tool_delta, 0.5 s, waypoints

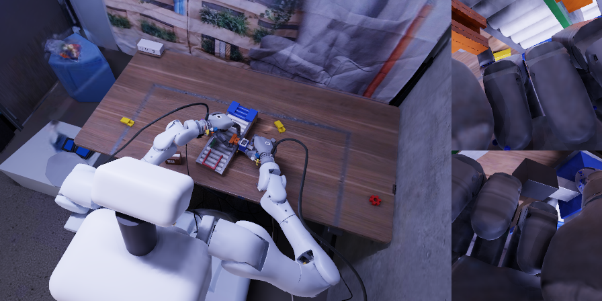R 100 1128 690, -33 88 33, -52 12 -84, 25, tips -49 -147 238, -45 -178 238, -19 -136 143, 4 -133 146, 21 -137 140. L 28 1124 732, 21 98 2, 48 -12 87, 56, tips -88 133 217, -87 200 218, -35 142 113, -14 142 110, 7 145 107. Camera 1221, 0 86 51, 100 0 0

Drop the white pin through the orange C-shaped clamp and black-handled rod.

R495497474500501500502t500499500i500500500m500500500 L488500476500500500503t500500500i500500500m500500500
